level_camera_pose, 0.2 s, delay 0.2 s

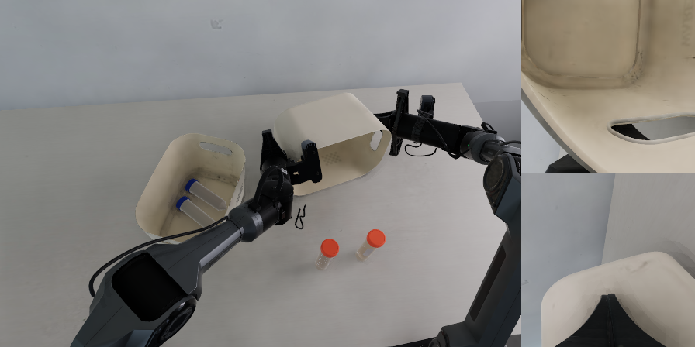R 272 622 542, -73 35 59, 11 91 -40, 0. L 35 632 437, 3 55 83, 23 81 -55, 0. Camera 733, 0 85 52, 100 0 0
R568656385427535559511591460000 L509658359503555583523581445000

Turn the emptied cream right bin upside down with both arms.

R569662380428545553519586453000 L514660355511554583521581445000
